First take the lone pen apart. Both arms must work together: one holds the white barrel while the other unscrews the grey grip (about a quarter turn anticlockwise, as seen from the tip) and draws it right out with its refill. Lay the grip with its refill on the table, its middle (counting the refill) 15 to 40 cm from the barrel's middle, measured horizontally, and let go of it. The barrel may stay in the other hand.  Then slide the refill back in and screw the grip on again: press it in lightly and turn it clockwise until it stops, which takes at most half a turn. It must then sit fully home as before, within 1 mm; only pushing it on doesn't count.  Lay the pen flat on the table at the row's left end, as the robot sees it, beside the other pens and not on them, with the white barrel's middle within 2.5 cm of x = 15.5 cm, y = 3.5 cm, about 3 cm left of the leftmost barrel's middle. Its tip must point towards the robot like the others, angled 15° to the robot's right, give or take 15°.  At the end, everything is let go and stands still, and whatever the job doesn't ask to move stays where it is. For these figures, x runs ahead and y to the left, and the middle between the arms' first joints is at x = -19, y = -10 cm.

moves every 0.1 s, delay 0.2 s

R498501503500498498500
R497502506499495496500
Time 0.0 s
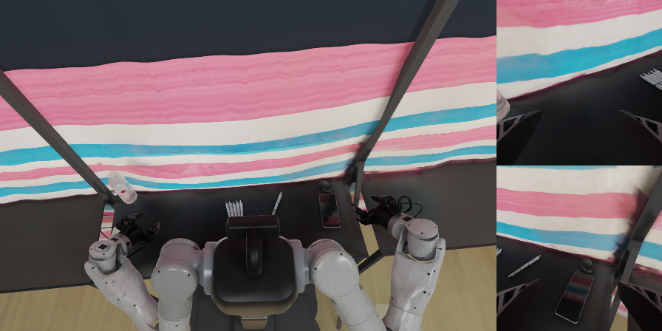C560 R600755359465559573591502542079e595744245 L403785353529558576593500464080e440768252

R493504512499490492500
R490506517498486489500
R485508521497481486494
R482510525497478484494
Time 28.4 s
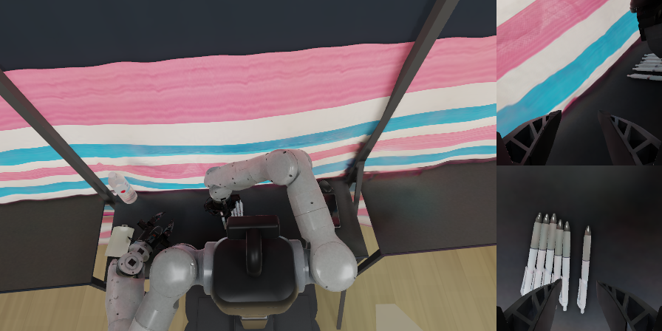C560 R473807370502600496406500465036e529692357 L419790358532540586574546451039e423736232

hold
hold
hold
hold
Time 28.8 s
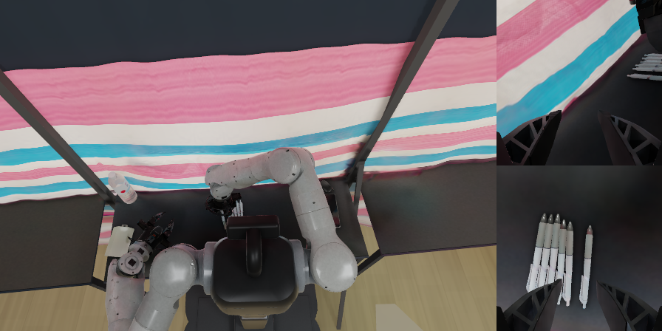C560 R473806371502600496406500465036e531690357 L419790358532540586574546451039e423736232

hold
hold
hold
hold
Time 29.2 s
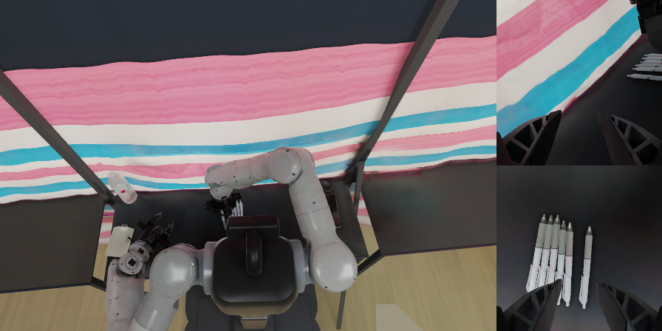C560 R473805371502600496406500465036e531690357 L419790358532540586574546451039e423736232

hold
hold
hold
hold
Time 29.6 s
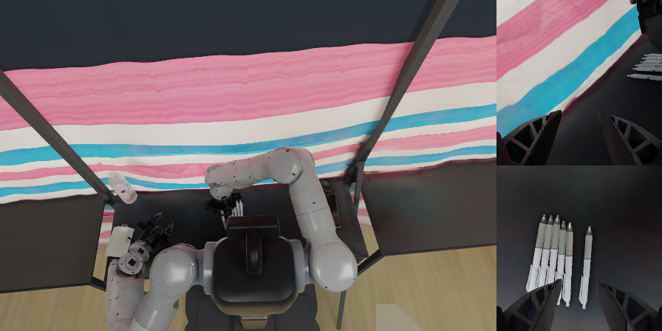C560 R473805370502600496406500465036e531690357 L419790358532540586574546451039e423736232

hold
hold
hold
hold
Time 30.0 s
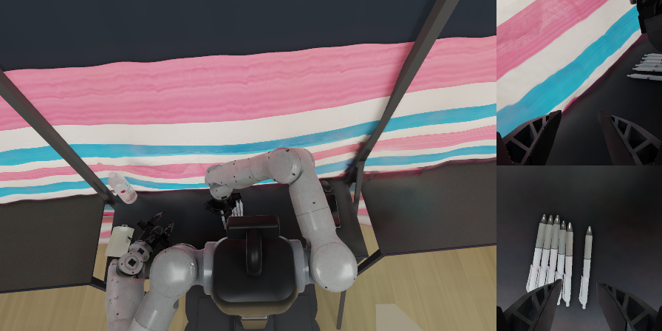C560 R473805370502600496406500465036e531690357 L419790358532540586574546451039e423736232

done
